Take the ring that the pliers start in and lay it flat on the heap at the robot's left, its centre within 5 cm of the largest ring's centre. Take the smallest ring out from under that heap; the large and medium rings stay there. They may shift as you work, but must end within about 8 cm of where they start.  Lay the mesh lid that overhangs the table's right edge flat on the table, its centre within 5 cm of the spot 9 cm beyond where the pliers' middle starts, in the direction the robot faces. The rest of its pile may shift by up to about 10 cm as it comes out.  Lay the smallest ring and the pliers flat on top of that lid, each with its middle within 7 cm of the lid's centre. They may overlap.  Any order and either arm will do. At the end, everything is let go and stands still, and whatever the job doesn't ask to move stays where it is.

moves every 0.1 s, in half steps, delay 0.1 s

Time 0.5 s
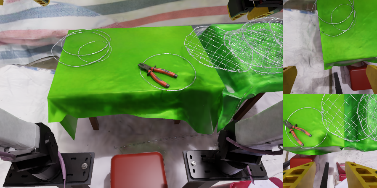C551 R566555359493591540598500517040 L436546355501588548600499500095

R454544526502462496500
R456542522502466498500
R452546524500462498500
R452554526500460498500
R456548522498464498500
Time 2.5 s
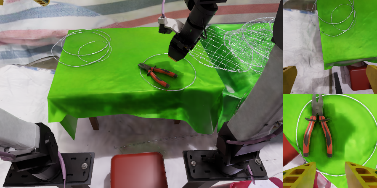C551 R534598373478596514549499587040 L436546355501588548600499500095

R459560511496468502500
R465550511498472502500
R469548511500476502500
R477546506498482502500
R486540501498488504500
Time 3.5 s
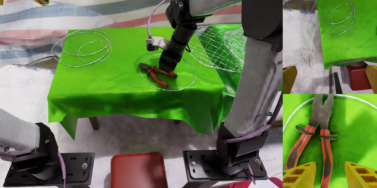C551 R528613377477597510533498594040 L436546355501588548600499500095

R497526488494498501500
R499528486492498501500
R499526486492498501500
R499520486492498501500
R499516486492498501500
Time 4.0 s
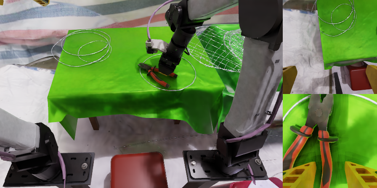C551 R528616377477597510532498595040 L436546355501588548600499500095

R499512486492498501500
R499512486492498501500
R497512484492498501500
R497512484492498501500
R499512486492498501500
R499512486492498501500
R499512484492498501500
R499512484492498501500
R499512484492498501500
R499512484492498501500
R499512484492498501500
R499512484492498501500
R499512484492498501500
R499510488494498501500
R499504492
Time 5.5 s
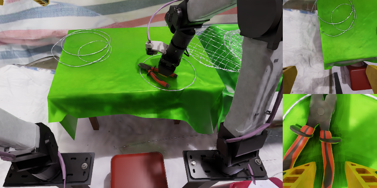C551 R528617376476597508532500595040 L436546355501588548600499500095

R498500496
hold
hold
R500500498498500500460
R502500498498500500460
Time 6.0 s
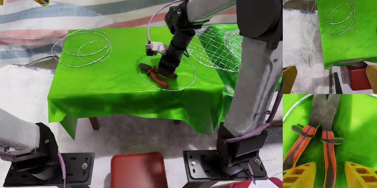C551 R528618376475597508531500595017 L436546355501588548600499500095

R502500498498500500483
R500500498498500500485
R500500498498500500485
R500500498500500500485
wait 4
R500492498 L514512503500498500460
R500486498 L527524508498498500460
R500474498 L547542512498494500470
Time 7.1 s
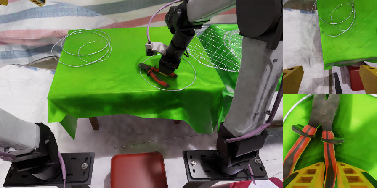C551 R528618376475597508531500595016 L437548356501588547600499500056

R500462498 L559546515500492500491
R500450498 L561546517502486500495
R500450502 L537526515506484501500
R499436510 L535526517506482501500
R498422518510502503490 L539530519506482502500
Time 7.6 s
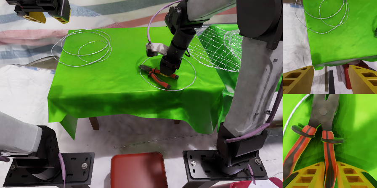C551 R529617373477597502531505595016 L449558358501590543600498501047

R498408522512502503490 L555542519504484502500
R498414522514502503490 L543532516504486500500
R508416523512508503490 L539536519504482500500
R518420520510514503490 L542542524502482500500
R524418522510518503490 L556556525500484502500
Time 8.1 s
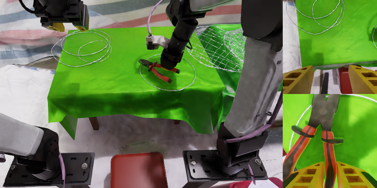C551 R529609374477597503532505594016 L460566360500590543600499504047

R520422522512516503490 L542546522500486502500
R520426522512518503490 L540544521502484502500
R524432522512522501490 L544544522502482500500
R530434523512524501490 L556554523500484502500
R526436524514522501490 L543546518500486502500
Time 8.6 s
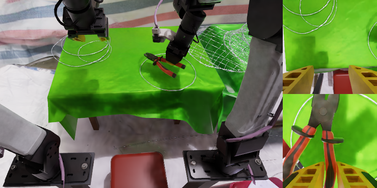C551 R534604375477597504542506591016 L472577364498591541600499508047

R528436526514522501490 L541546517500486502500
R530436529514524501490 L542546520502484502500
R534438529514526501490 L554554521500484502500
R528440526516522499490 L543548516500486502500
R528440524516522499490 L543546518500486502500
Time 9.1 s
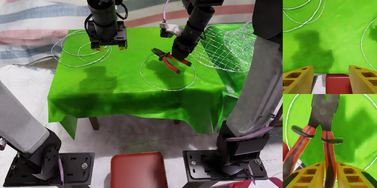C551 R540601377478597506552506585016 L483587367496593538599499512047

R528438526516522499490 L546542520502486502500
R534438529516524499490 L556552521502486502500
R530440529516522499490 L546538520502488502500
R528440526516520499490 L546532524504488500500
R526440526516520499490 L550532528506486501500
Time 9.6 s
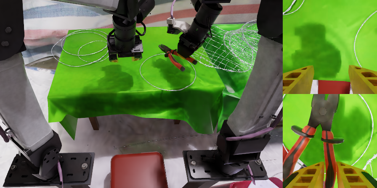C551 R544599378479597509561506579016 L493598369494594535599500517047

R528440526516522499490 L560544529504488502500
R524442526516518499490 L545536518502490502500
R518444524516516499490 L537540515502490502500
R514444523516512499490 L531538517504488502500
R512444523516512499490 L535542519504490502500
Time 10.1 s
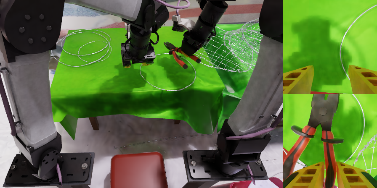C551 R548598379480598510567506574016 L502607372493594534598499521047

R512444523516510499490 L525532514504492504500
R510448521516508499490 L511528509504494504500
R508450521516506499490 L501522510504494502500
R506450519516506499490 L499526510504496504500
R506450519516506497490 L496532506501496506500
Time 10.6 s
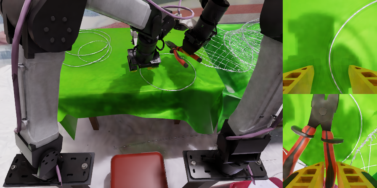C551 R548598379480598510568506573016 L506612374494594535597498523047

R506450521516506497490 L492534501499496506500
R506450521516506499490 L488530497499496508500
R504450520516506499490 L486528495499496508500
R504450520518506500490 L486530497499496508500
R504450520518506500490 L484532495499496508500
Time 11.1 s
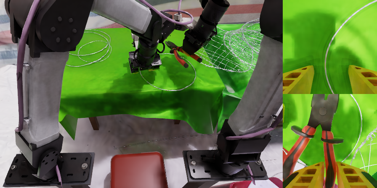C551 R549598379481598510568506573016 L507616375494593536597497523047

R504450520518504500490 L484530495497496508500
R504452518516504499490 L484524495497496508500
R504452518516504499490 L484518497499496508500
R504452518516504499490 L486514495499496508500
R504452520516504499490 L484514495497496508500
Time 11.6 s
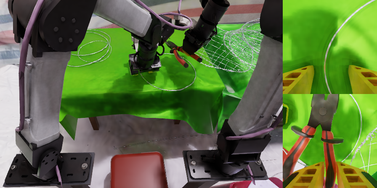C551 R549597379481598510568506573016 L507618375495593536597497523047

R504452520516504499490 L482516495497496510500
R504456518516504499490 L483516493497496510500
R505464514512504499490 L485514493497498510500
R505468512512504499490 L483516493497496510500
R505470512510504499490 L483514493497496510500
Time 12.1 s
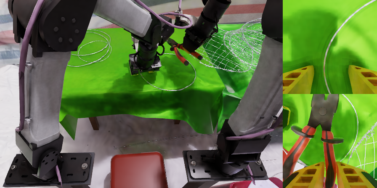C551 R549595380481597513569504573016 L507618375495593536597497523047

R505470512510504499490 L483514493497496510500
R505470512510504499490 L483516493497496510500
R505470512510504499490 L483516493497496510500
R505470512510504499490 L482514495497496510500
R505470512510504499490 L483514493497496510500
R505470512510504499490 L483516493497496510500
R505470512510504499490 L483516493497496510500
R503472512510504499490 L483516493497496510500
R503478510508504501490 L483516493497496510500
R502490504 L483516493497496510500
L485514493497498508500
L487514493495498508500
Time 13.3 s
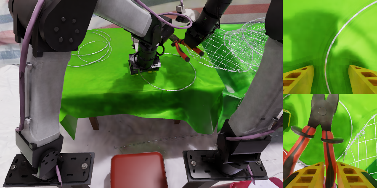C551 R549591381481597517570501571016 L507618376493593537597498524047

L491514493496500506500
L491514491496500504500
L491514491496500504500
L493514491496500504460
L493514491496500504460
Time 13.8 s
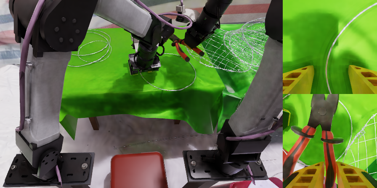C551 R549591381481597517570501571016 L506618376491592537597499525027

L495512492494500501474
L497512490494500501495
L497512490494500501500
L497512488494500501500
L497512490494500501500
L497512490494500501497
L497512490494502501497
L497512490494502501497
L497512490494502501497
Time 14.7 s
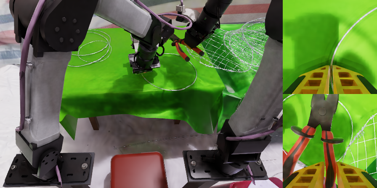C551 R549591381481597518570501571016 L506618376491592538597499525004

L497512490494502501497
L497512490494502501497
L497512490494502501497
L497512490494502501497
L497500490492502503497
L497486490492500505497
L495458490489500509497
L495428490487502513497
L497432490491502511497
L484424497493502511497
L466424497493502513497
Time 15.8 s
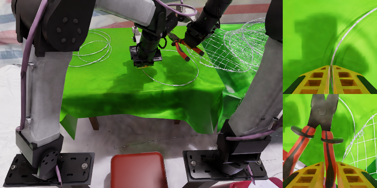C551 R549591381481597518570501571016 L506610376487593533597505525004

L464424501493502511497
L449432514498502506497
L424446524
L409450530
L407452532506504499497
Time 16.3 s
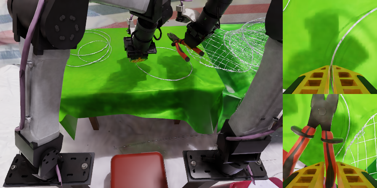C551 R549591381481597518570501571016 L495605379480594527596512527004

L415456531508508495497
L423462534511510493497
L451464530511510491497
R488502499 L455464536511510489497
R476504496500502500490 L451464538513510489497
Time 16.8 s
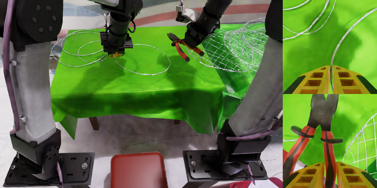C551 R549592381481597517570501571016 L478605383479594526595514527004

R468504493500504500490 L438464541513510487497
R470502495 L449462536513508489497
R453504492500508498490 L449462538515508489497
R437508491502512498490 L450462540515510489497
R419512485500516496490 L438464543515510489497
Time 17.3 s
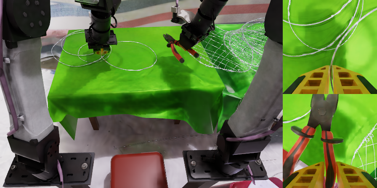C551 R542593379481597517572502569016 L465606388482595527596511527004

R437508491502514496490 L451462538515510491497
R442508495502518496490 L448462540515510491497
R440508495504522496490 L448466542515510491497
R430510492504524494490 L438468547515510489497
R438508495504518496490 L450468544515508491497
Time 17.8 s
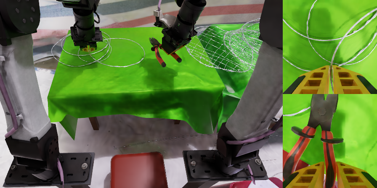C551 R527595375482597517577503564016 L451605392484595528596508528004

R438508497504520496490 L448468548515510493497
R438512499504522496490 L447472554515512493497
R428518496504524494490 L439478557515512491497
R436518499502518494490 L448478550513510493497
R436522503502520494490 L444476549513508493497
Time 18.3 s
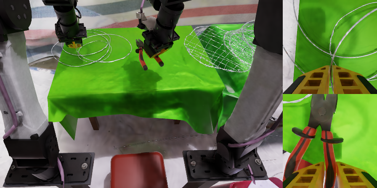C551 R512595370483597519582503558016 L436606397486594530596505528004

R431522508502522494490 L445474552515510493497
R421518509504524494490 L435474555515510493497
R431514510506518495490 L448476544512510495497
R431516506506518495490 L450482542512508495497
R431518504506522495490 L456486542512510495497
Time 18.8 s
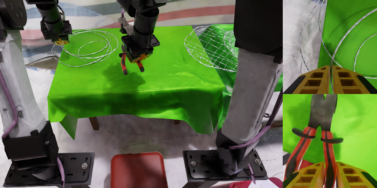C551 R499597367485597519586504550016 L423606403488594532596503529004

R419522505506524495490 L450490546513510493497
R434520502504518494490 L460488541512510495497
R436524501505518492490 L473496534512508495497
R438530503505520492490 L490506529512508497497
R433532504505522490490 L497514534512508497497
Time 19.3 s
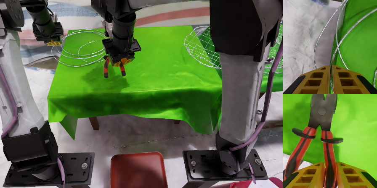C551 R485599365486597521591504542016 L415611406490594532596501528004

R438550501505518490490 L501514530512508497497
R452560500505516490490 L506512525512508497497
R469560505505514490490 L506504521512508497497
R483556517509512493490 L506494523512506497497
R488548523510508495490 L504490520510506499497
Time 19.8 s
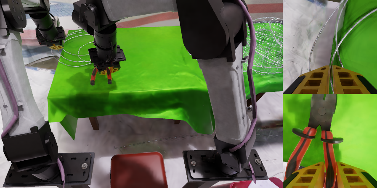C551 R476608361490598519594503535016 L416615408491594534596500527004

R492544523510504495490 L504488518508506499497
R496548518509502493490 L503488516508506499497
R501552514507502491490 L503488514508506499497
R503550512507502491490 L503488514508506499497
R503546512507502491490 L505488514508506499497
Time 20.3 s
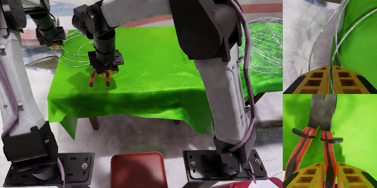C551 R475611363488597521594504533016 L416615408491594534596500527004

R503546514507502491490 L505488514506506499497
R503546514507502491490 L505488514506506499497
R505544514507502489490 L503488514506506499497
R507540513507502489490 L503488514506506499497
R505534512507502489490 L503488514506506499497
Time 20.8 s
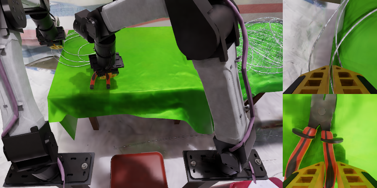C551 R474614363488597521594504533016 L416615408491593534596500527004

R505530512507500491490 L503488514506506499497
R505530510507500491490 L503488514506506499497
R505530510505500490490 L503486514506504499497
R507530511505500490490 L503486514506504499497
R505528510505500490490 L501486512506502499497
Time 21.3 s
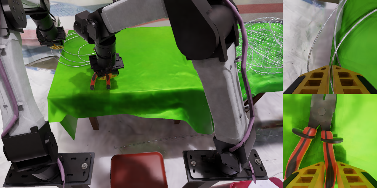C551 R474614363488597521594504533016 L416616408492593535597499525004

R505528510505500490490 L501488512506502499497
R505528510505500490490 L501488512506500499497
R505528510505500490490 L501488510506500499497
R505528508505500490490 L499488510506500499497
R503528508505500490490 L499488510506500499497
R505524508505500490490 L499488510
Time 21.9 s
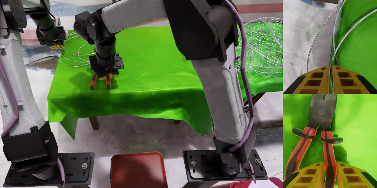C551 R475615363489597521594504533016 L416615409492593535597499524004

R505518510507500491490 L499488510
R503516510507500493490 L499488510
R503516508505500492490 L499488510
R501516508505500492490 L499488510
R503516508505500492490 L499488510
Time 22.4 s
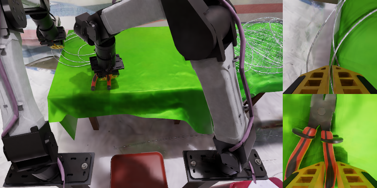C551 R475616364489597522594503533016 L416615409493593535597499524004

R503516508505500492490 L497488508
R503516508505500492490 L498490506
R503516508505500492490 L498492504
R501516508505500492490 L498492504
R501512506504500494490 L498492504
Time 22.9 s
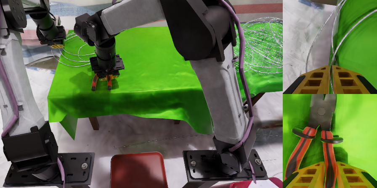C551 R476617364492597522595501533016 L416615409493593536597498524004

R498504506 L498492504
R498504504 L498492504
R496504502 L498492502
R496504502 L498492502
R496504502502498498515 L498494502502500500517
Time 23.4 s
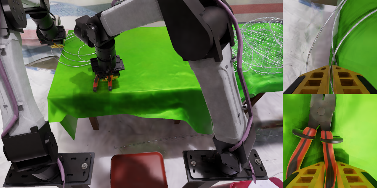C551 R476617364492597523595500532016 L416615410493593536597498524004

R496504502502498498515 L498492502502498500517
R496504502502500498513 L498494502502498502513
R498504500 L498494502
R500504498 L498494500
R500504496 L498494500
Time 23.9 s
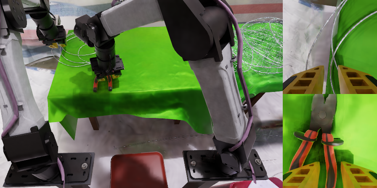C551 R475617365491597524595501532029 L416615410493593537597498524019

R500492496 L498494500
R500478496 L498494500
R500448496 L498494500
R504424494 L498494500
R509426491 L498494500
R533424491497496494500 L498494500
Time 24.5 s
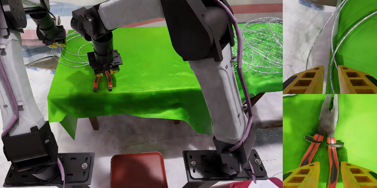C551 R473610367490596525595501532029 L416615410493593537597498524019

R557422493497494494500 L498494500
R563424495497494494500 L498494500
R576438504496492496500 L498494500
R588460503494490496500 L498494500
R598478500492486495500 L500494500
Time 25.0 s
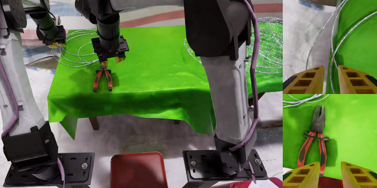C551 R482599369491596526594500534029 L416615410493593537597498524019

R600490498490486495500 L500490500
R594490502492484497500 L500484500
R588490503494482499500 L498480498
R588490505496480500500 L502468496500502500500
R586490505496480502500 L506458495
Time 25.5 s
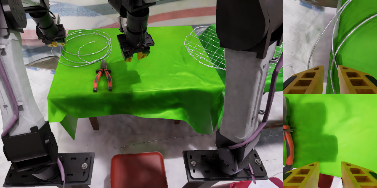C551 R503599372493598521593498538029 L416613411492592538597498524019

R586490507496480502500 L508446495
R584492505496480502500 L523448492498512500500
R584492505496478502500 L537454489498518500500
R582494503496478502500 L551464488498524500500
R582492503496478502500 L563476489496530500500
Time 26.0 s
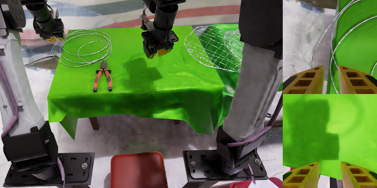C551 R522598376493598519590498543029 L418607411493592537598499521019

R582494501496478502500 L567484492496532500500
R580494499494478501500 L567492490496534498500
R581494497494478501500 L565494489496534498500
R581494495494478501500 L563496487498534498500
R577494492492480501500 L563498485496532498500
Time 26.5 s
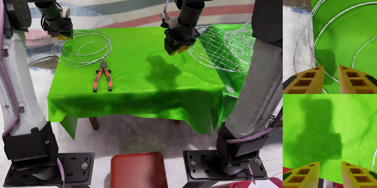C551 R540598381493598518587497549029 L428607411498593537600500504019

R551494488492482503500 L550498484496526498500
R539494487492482503500 L541500485498522498500
R533494491494484503500 L534504483498518498500
R531494493494484505500 L529506484498516498500
R531498493494488505500 L529502488498516496500
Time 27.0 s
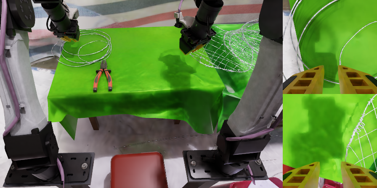C551 R551598382492598517584497554029 L433608410501594535600501494019

R525500492492490505500 L529498494500514496500
R515502489492490505500 L527500494500514496500
R511504489490490505500 L525500492500512496500
R509508489490492505500 L525502492500512496500
R503514488490492505500 L521506492500510496500
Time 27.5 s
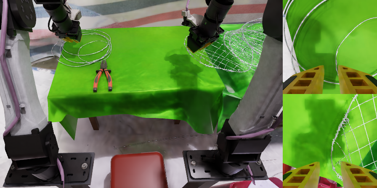C551 R557597383492598518583497556029 L435608410503594535600500491019

R497520486490494505500 L517510491500510498500
R493520485490494505500 L515510491500508498500
R493518485492496505500 L515506491500508498500
R493516485492496505500 L515504493500508496500
R493516485492496505500 L515502493500508496500
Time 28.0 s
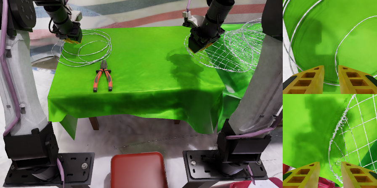C551 R557597384492598517582497557029 L435609410503593535599501490019

R493516485492496505500 L515502491498508496500
R493516485492496505500 L515502491498506496500
R493516485492496505500 L515502491498506496500
R493516483490496505500 L515502491498506496500
R493516483490498505500 L515502491498506496500
R493516483490498505500 L515502491498506496500
R493516483490498505500 L513502491498506498500
R493516483490498505500 L511500493
